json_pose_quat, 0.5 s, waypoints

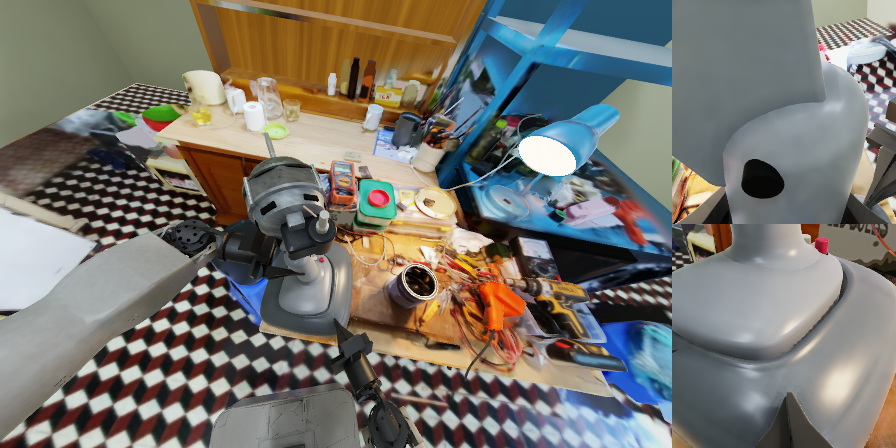R 366 -163 63, 90 31 -30, 34 -94 4, 0. L 471 -85 238, -23 -96 -15, -94 26 -21, 48. Base. Camera 304 -98 615, 56 -15 -81, -12 -99 10
{"right": {"position": [0.366, -0.163, 0.063], "rotation": [0.085, -0.792, -0.152, -0.585], "gripper": 0.000}, "left": {"position": [0.471, -0.085, 0.238], "rotation": [0.465, 0.406, -0.642, 0.455], "gripper": 0.048}, "base": [0.000, 0.000, 0.000]}

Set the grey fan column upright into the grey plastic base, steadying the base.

{"right": {"position": [0.359, -0.164, 0.050], "rotation": [0.084, -0.806, -0.149, -0.566]}, "left": {"position": [0.470, -0.086, 0.227], "rotation": [0.466, 0.403, -0.642, 0.456], "gripper": 0.006}}
